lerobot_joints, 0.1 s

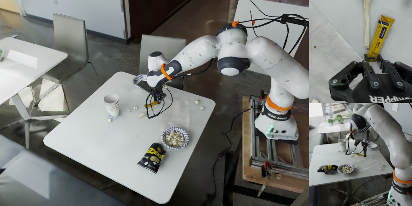R joints 28 54 -36 -98 41 136 89, 647 -52 14, -1 -1 -100, 89 -46 -1, 28. Camera 315 995 997, 24 -70 -67, -95 -31 0
{"j1.pos": 28.4, "j2.pos": 54.4, "j3.pos": -35.6, "j4.pos": -98.4, "j5.pos": 40.9, "j6.pos": 135.6, "j7.pos": 88.7, "grip.pos": 31}

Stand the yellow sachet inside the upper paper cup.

{"j1.pos": 27.9, "j2.pos": 54.2, "j3.pos": -34.8, "j4.pos": -99.2, "j5.pos": 42.1, "j6.pos": 137.0, "j7.pos": 87.0, "grip.pos": 0}
